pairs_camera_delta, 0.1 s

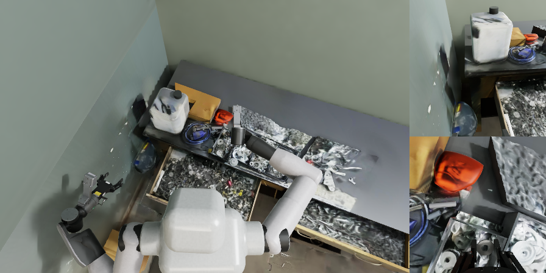R 156 -11 1311, 4 -1 100, 100 8 -4, 25. L -432 197 1155, 31 -48 82, 92 37 -13, 70. Camera 1293, 0 -40 -91

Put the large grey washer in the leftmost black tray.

R: position x=+0 y=+3 z=+5 rotation rx=+0.1 ry=+0.0 rz=+0.2 grip=-3
